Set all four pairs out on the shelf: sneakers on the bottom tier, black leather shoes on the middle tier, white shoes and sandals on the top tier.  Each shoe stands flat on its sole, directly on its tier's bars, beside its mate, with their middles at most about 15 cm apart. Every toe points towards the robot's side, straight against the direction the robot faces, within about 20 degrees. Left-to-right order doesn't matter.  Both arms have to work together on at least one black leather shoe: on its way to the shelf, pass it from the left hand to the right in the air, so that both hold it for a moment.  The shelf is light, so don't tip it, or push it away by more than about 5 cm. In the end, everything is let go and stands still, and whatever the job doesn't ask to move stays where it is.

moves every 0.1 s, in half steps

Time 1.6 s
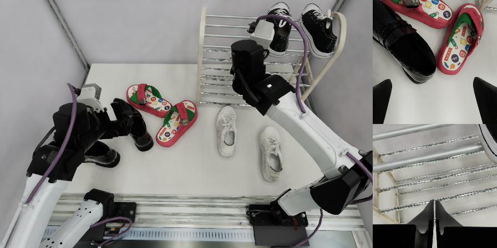C560 R548623385529522593595505469000 L444649343521548585596475491087

R538458576512536478500
R543464562510526486500
R556462559510518493500
R563464556509512496500
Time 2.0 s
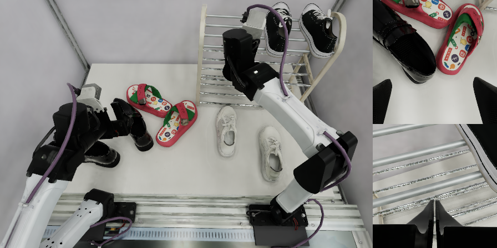C560 R552623395541518590591498459000 L444649343521548585596475491087

R567464544511506498500
R564468535509500499500
R560470518507498500500
R558476505506496498500
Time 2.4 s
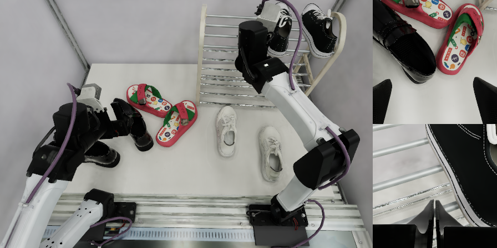C560 R563622401544517588590499456000 L444649343521548585596475491087

R561478494504496499500
R559474485506496498500
R565472479504496499500
R571474477506496498500
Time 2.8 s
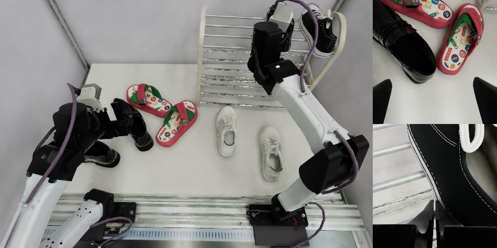C560 R571622400542517589590499457000 L444649343521548585596475491087

R572474479505498497500
R569474478505500497500
R538470475505496497500
R512472471505494497500
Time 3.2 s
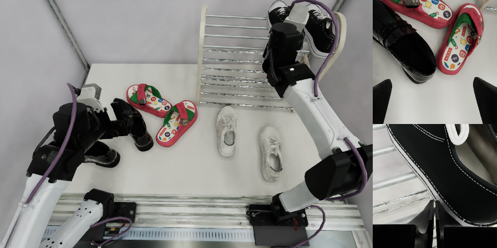C560 R579622398542517589591500458000 L444649343521548585596475491087

R496468457505488497500
R489464450503480498500
R486464442503474498500
R482466440503468498500
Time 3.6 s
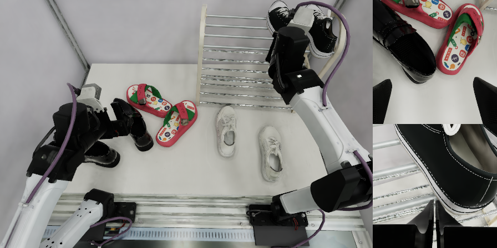C560 R578619392534516592594501465000 L444649343521548585596475491087

R479476435503464498500
R480484437501462497500
R483488449499468496500
R484490458499470496500
